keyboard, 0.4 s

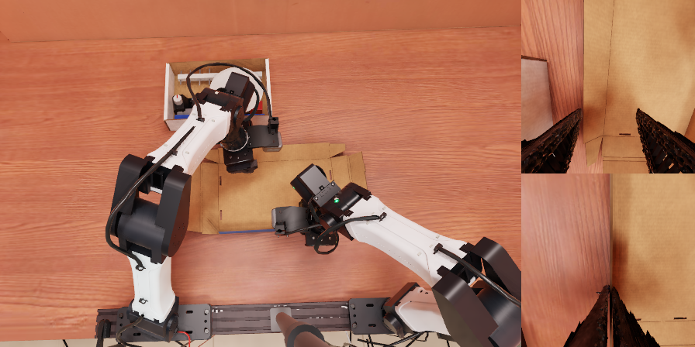R 94 843 161, -23 97 3, -5 -4 100, 2. L -43 829 330, 22 98 -2, 12 -4 -99, 71. Camera 885, -1 95 33, 100 1 0

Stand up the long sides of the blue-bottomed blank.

R> w2 x2 L> a1 f29 s5 x15
